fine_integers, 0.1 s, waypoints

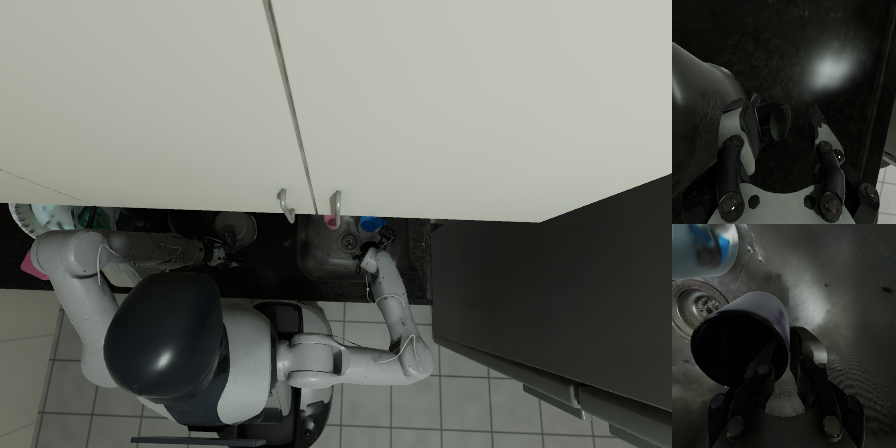R 329 -465 78, 23 -13 -97, -45 -89 1, 7. L 292 60 207, 5 -67 -74, -97 -21 12, 45. Camera 158 -301 1424, 22 1 -98, 4 -100 0
32945,-46473,7788,29630,-7034,3911,706,29212,5984,20681,19936,-15386,6527,4502

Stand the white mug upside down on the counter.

32458,-45968,10391,29643,-7085,3938,0,28767,8169,22921,19944,-15359,6515,4929
